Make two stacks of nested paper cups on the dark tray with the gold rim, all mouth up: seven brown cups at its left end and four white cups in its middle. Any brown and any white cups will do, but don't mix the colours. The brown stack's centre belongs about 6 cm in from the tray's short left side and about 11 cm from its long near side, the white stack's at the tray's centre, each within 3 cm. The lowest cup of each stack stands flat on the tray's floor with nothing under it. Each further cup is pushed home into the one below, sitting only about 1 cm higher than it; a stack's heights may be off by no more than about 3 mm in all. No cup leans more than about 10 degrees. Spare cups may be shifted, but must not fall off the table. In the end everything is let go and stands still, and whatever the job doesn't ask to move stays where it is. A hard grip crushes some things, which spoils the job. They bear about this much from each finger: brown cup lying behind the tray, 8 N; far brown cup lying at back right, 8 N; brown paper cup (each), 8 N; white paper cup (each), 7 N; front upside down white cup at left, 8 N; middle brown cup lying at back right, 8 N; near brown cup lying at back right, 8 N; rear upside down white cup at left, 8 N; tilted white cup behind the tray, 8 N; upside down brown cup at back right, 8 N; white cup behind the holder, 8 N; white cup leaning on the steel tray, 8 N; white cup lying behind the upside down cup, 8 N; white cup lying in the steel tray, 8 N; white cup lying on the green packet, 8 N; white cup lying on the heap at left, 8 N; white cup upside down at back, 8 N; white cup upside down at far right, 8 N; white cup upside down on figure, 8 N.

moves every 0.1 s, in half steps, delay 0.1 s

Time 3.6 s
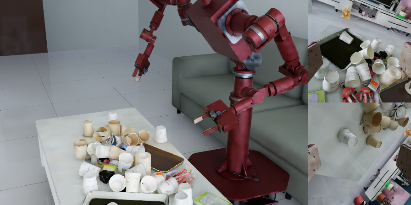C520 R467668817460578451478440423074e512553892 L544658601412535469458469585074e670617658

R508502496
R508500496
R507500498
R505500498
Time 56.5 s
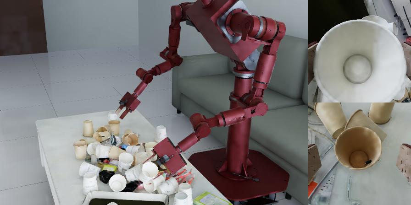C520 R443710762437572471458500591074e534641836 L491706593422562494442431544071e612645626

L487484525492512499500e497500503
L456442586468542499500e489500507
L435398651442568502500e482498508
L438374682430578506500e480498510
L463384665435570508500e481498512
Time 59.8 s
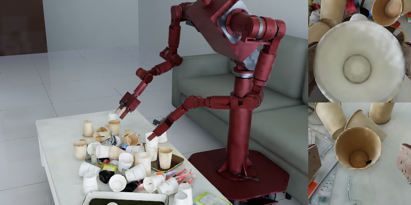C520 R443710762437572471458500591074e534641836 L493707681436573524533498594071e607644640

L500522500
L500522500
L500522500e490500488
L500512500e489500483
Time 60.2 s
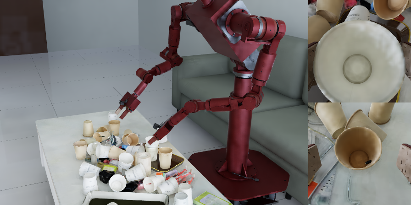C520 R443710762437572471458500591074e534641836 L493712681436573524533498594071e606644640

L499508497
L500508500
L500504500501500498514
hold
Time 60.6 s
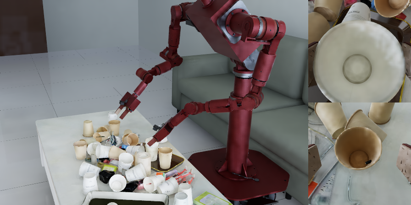C520 R443710762437572471458500591074e534641836 L493714681436573524533498594072e605643638

hold
hold
hold
hold
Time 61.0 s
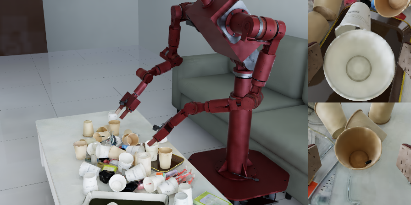C520 R443710762437572471458500591074e534641836 L493714681436573524533498594073e605643638

L502498501
L504496499
L505490498
L508484496
L508478496
L508476496
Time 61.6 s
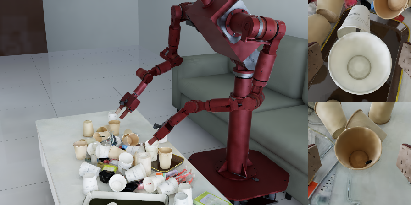C520 R443710762437572471458500591074e534641836 L494711680436573524533498594073e606644637

L508476496e508500479
L510476497e506500479
L507488498
hold
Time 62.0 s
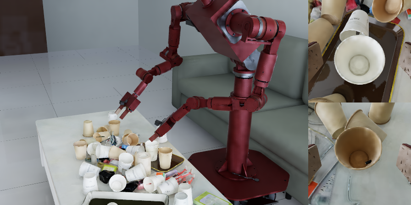C520 R443710762437572471458500591074e534641836 L495706680436573524533498594073e608644634

hold
hold
L499500497497500501500e502500501
L498498493492506504500e501500496
L498496487485514507500e500500487
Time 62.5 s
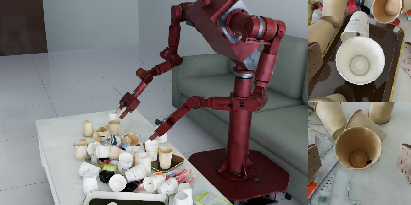C520 R443710762437572471458500591074e534641836 L495706680435573524534500594073e608644634

L497494480477520511500e498500482
L494492476470524512500e496498477
L493490472464528512500e495498473
L493488468458534515500e496498469
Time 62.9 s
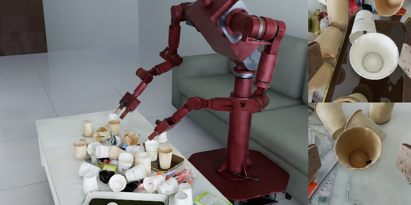C520 R443710762437572471458500591074e534641836 L495705675434572520548520585073e608643629

L491484465453538517500e496496464
L495484462449540518500e497494461
L495484462447542517500e497494461
L497484463445544516500e498492459
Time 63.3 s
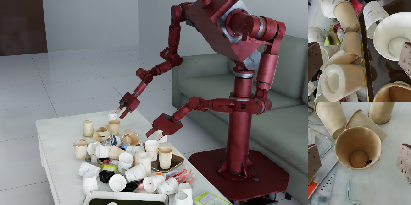C520 R443710762437572471458500591074e534641836 L493702668430570515565553554073e607642622

L497482463443544516500e497490456
L499482461443542516500e498490459
L498482463443542516500e500488460
L500482464444542514500e498488459
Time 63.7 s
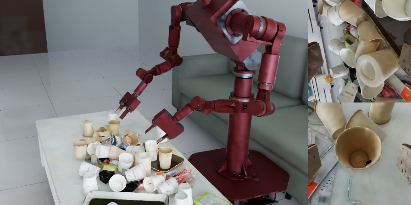C520 R443710762437572471458500591074e534641836 L493698660426567510567574503073e606641613

L502482467447540513500e500486460
L502484471449538511500e500488464
L503484474452536510500e500488466
L505486474456532510500e501488468
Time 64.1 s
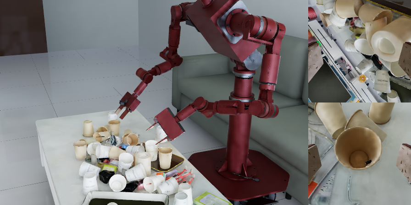C520 R443710762437572471458500591074e534641836 L494694654423564507554570453073e606638605

L504488478461526509500e501488475
L504490482466522507500e499490478
L503492486473518505500e500492483
L502494488482514504500e500494487
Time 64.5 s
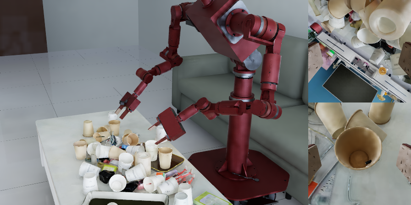C520 R443710762437572471458500591074e534641836 L495692649421561504539556426073e606636600

L500496494489508502500e501496492
Le499498497
hold
hold
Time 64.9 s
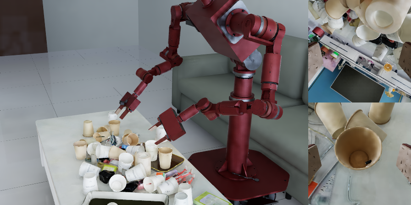C520 R443710762437572471458500591074e534641836 L495692648420560504534551421073e607635598

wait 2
L550570416476492483500e528494487
L662678254433482450500e578480462
L631630314450488461500e560484469
L613578364466492471500e544484478
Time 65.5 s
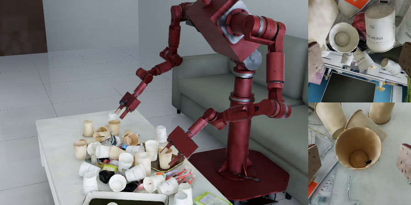C520 R443710762437572471458500591074e534641836 L513712620434573481547520414073e614633594

L569544416477496481500e526490488
L527516465492498493500
L499498504
hold
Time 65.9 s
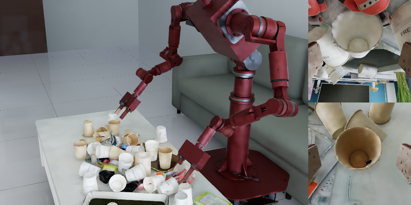C520 R443710762437572471458500591074e534641836 L524719606443576470550504413074e619631592

hold
hold
R495510496
R491518495
R488522493501500498500
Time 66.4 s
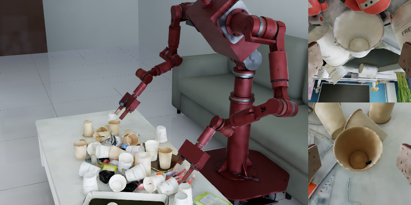C520 R442712761437572471458500591074e533641835 L524719607442576470550504413074e619631592

R488522493
R488522493501500498500
R489522494
R488520493
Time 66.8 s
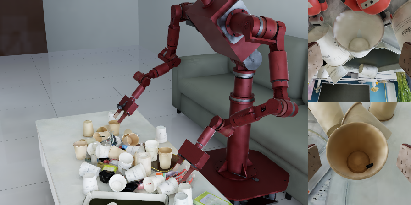C520 R439717760438573472458500591074e531642832 L524719607442576470550504413074e619631592

R486518493
R486514493
R488514493
R489510494
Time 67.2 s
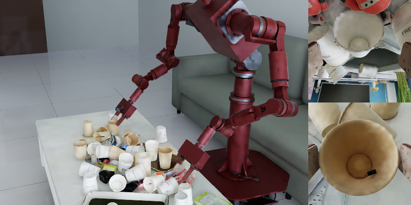C520 R436721759438574472458500591074e528642829 L524719607442576470550504413074e619631592

R493506495
R497504497501500498495
R500502500501498498495
hold
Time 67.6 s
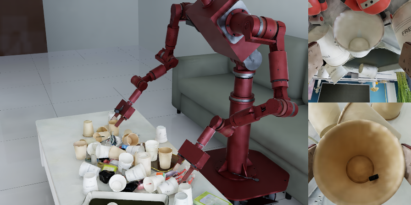C520 R435722758439574471458500591071e526641827 L524719607442576470550504413074e619631592

hold
hold
R500496500500500500495
R500490500500500500509
